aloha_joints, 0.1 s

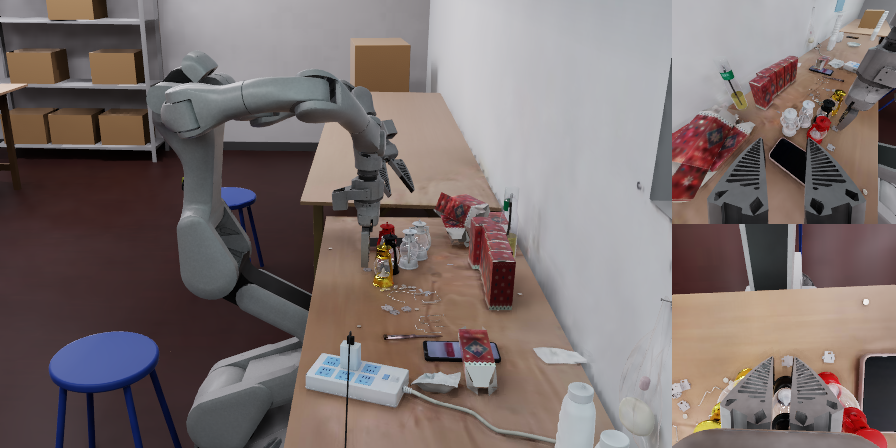R joints 20 -9 -125 -90 7 16 58, 426 40 37, -1 -1 -100, 0 100 -1, 33. L joints 89 70 -15 -112 -37 47 -58, 516 275 171, 42 -58 -70, -81 -59 0, 75. Camera 520 -1768 804, -9 93 -34, 100 10 0
[1.554, 1.228, -0.258, -1.950, -0.641, 0.812, -1.021, 0.62, 0.356, -0.159, -2.178, -1.572, 0.131, 0.277, 1.009, 0.27]

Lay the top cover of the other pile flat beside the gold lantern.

[1.554, 1.228, -0.258, -1.950, -0.641, 0.812, -1.021, 0.62, 0.447, -0.281, -2.191, -1.713, 0.117, 0.306, 1.003, 0.32]
